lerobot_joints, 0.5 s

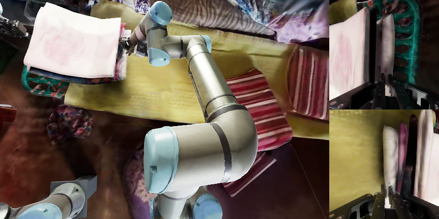R joints 95 -54 82 -125 -64 12, 696 19 106, 5 46 -89, 8 88 46, 9. L joints 102 -42 55 -94 -116 20, 736 464 122, -5 -45 -89, 8 89 -45, 9. Camera 278 -71 836, 17 -11 -98, -2 -99 11
{"right_j1.pos": 94.6, "right_j2.pos": -53.5, "right_j3.pos": 82.2, "right_j4.pos": -124.6, "right_j5.pos": -63.7, "right_j6.pos": 12.0, "right_grip.pos": 10, "left_j1.pos": 102.0, "left_j2.pos": -42.2, "left_j3.pos": 55.3, "left_j4.pos": -94.3, "left_j5.pos": -116.2, "left_j6.pos": 20.2, "left_grip.pos": 11}

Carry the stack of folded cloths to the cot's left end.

{"right_j1.pos": 91.5, "right_j2.pos": -51.7, "right_j3.pos": 86.7, "right_j4.pos": -130.4, "right_j5.pos": -56.4, "right_j6.pos": 9.1, "right_grip.pos": 0, "left_j1.pos": 104.7, "left_j2.pos": -37.6, "left_j3.pos": 52.5, "left_j4.pos": -91.9, "left_j5.pos": -122.5, "left_j6.pos": 24.7, "left_grip.pos": 0}
